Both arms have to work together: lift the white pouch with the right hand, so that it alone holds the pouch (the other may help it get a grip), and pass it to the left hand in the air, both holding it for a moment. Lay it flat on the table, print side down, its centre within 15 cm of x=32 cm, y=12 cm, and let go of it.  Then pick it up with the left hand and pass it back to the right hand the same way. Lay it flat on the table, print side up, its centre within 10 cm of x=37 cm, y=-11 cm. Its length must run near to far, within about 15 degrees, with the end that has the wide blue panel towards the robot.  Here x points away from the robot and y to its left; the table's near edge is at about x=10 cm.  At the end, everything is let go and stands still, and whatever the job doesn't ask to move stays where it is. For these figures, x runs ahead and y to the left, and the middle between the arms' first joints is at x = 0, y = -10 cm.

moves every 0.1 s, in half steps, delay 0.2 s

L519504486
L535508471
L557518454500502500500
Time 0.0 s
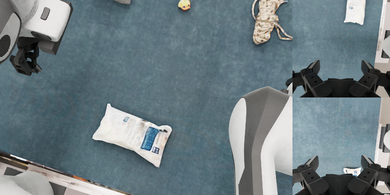C576 R564685282500600499470499405085e527598171 L445684321500600499471499404085e409599208

L570532440
L573542430500502500500
L554536444
L550544450
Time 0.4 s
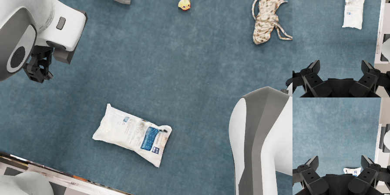C576 R564685282500600499470499405085e527598171 L454686314500600499468498405085e408600207

L550552452
L555564448503498497500
L546556457
L544562458
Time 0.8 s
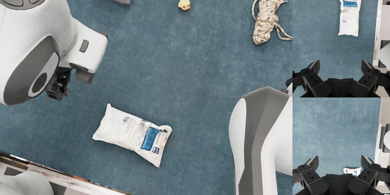C576 R564685282500600499470499405085e527598171 L462692308500600499467499406085e406601205

L544566460501498498500
L549576456502500499500
L542566465
L542572465
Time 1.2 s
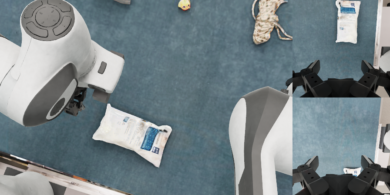C576 R564685282500600499470499405085e527598171 L468699302500600500466500406085e406601206

L542578467
L547588463499498498500
L538576468
L536580468
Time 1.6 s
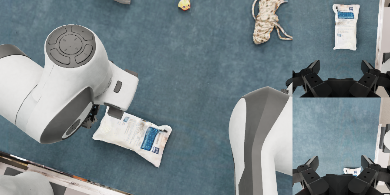C576 R564685282500600499470499405085e527598171 L473707298500600501465501406085e406600209

L536584468498500501500
L540594465
L533580469
L529584471
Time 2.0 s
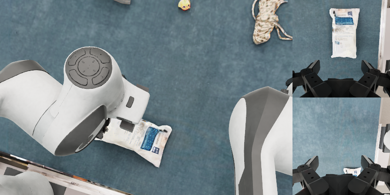C576 R564685282500600499470499405085e527598171 L479718293500600502463502407085e411596216

L528584475496498499500
L526582476
L522578477
L518568478498498501500
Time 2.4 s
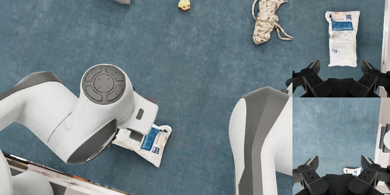C576 R564685282500600499470499405085e527598171 L483726291500600502462501407085e416593223

L515560481
L512550484
L507542489
L504538493
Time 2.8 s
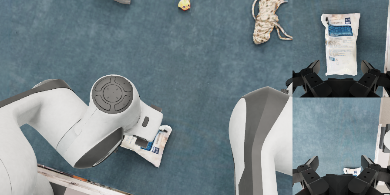C576 R564685282500600499470499405085e527598171 L486735288500600501462501408085e424592232

L501534496
L501534498
L499534498498500501500
L499528498
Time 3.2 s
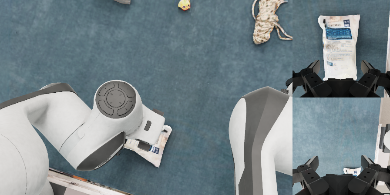C576 R564685282500600499470499405085e527598171 L486738287500600501462501408085e427591236

L498524501
L499518502
L499514502
L499512502
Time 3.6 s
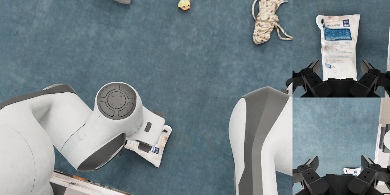C576 R564685282500600499470499405085e527598171 L486740286500600500462500408085e429591239

L499512504
L499510502
L500508500
L502504499
